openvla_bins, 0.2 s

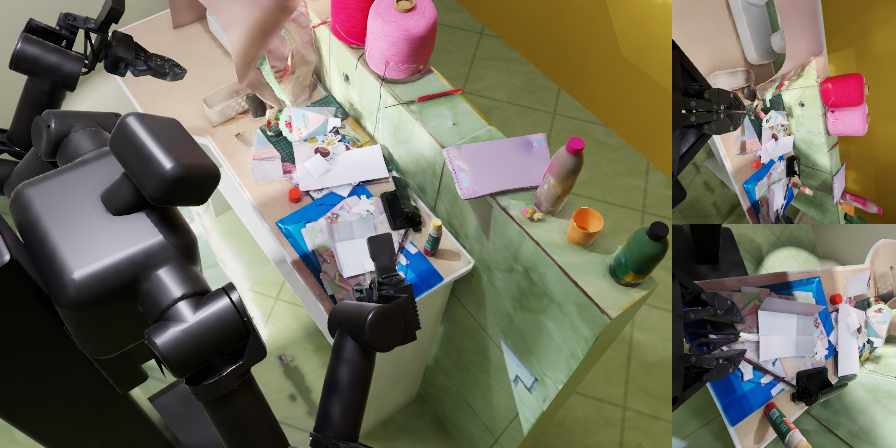R 76 133 1366, -14 -4 99, 97 -20 13, 41. L -353 -340 1434, 80 17 57, 21 82 -54, 0. Camera 1265, 0 -54 -84

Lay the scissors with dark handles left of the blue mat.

128 128 129 128 128 128 100 128 128 128 128 128 128 0
